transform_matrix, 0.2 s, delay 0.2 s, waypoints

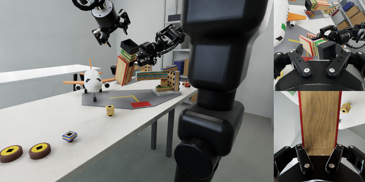R 373 68 224, 14 94 -30, -85 -5 -53, 64. L 361 126 315, 38 -74 -56, -48 -67 56, 82. Camera -131 587 296, 62 -73 -29, -77 -64 0
right matrix: 0.515 -0.846 0.137 0.373 -0.331 -0.049 0.942 0.068 -0.791 -0.531 -0.305 0.224; gripper: 0.064
left matrix: 0.792 -0.481 0.376 0.361 -0.056 -0.671 -0.740 0.126 0.607 0.565 -0.559 0.315; gripper: 0.082

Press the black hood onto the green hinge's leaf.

right matrix: 0.713 -0.699 0.048 0.361 -0.331 -0.276 0.903 0.070 -0.618 -0.660 -0.428 0.222; gripper: 0.025
left matrix: 0.880 -0.316 0.355 0.366 0.074 -0.647 -0.759 0.120 0.469 0.694 -0.545 0.307; gripper: 0.084
